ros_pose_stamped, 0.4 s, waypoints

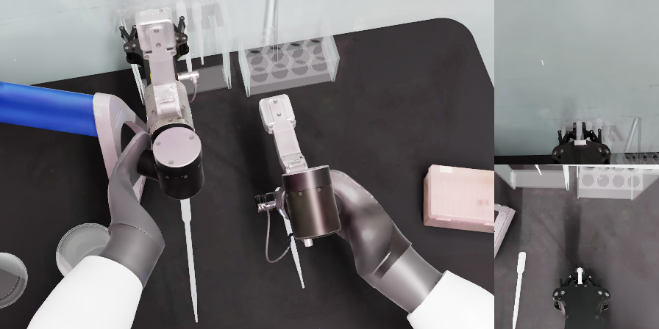R 553 -115 22, 41 3 -91, 8 -100 0, 7. L 780 44 208, 99 6 -14, 6 -100 -1, 15. Camera 178 -4 1002, 41 -6 -91, -15 -99 0
right_pose: {position: {x: 0.5527, y: -0.1149, z: 0.0219}, orientation: {x: -0.977, y: -0.038, z: -0.209, w: 0.010}}
right_gripper: {position: 0.0067}
left_pose: {position: {x: 0.7798, y: 0.0443, z: 0.2082}, orientation: {x: -0.755, y: -0.019, z: -0.655, w: 0.023}}
left_gripper: {position: 0.0148}

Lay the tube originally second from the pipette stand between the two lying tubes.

right_pose: {position: {x: 0.5515, y: -0.1165, z: 0.0202}, orientation: {x: -0.977, y: -0.038, z: -0.208, w: 0.006}}
right_gripper: {position: 0.0229}
left_pose: {position: {x: 0.7807, y: 0.0444, z: 0.2082}, orientation: {x: -0.755, y: -0.022, z: -0.655, w: 0.020}}
left_gripper: {position: 0.0000}
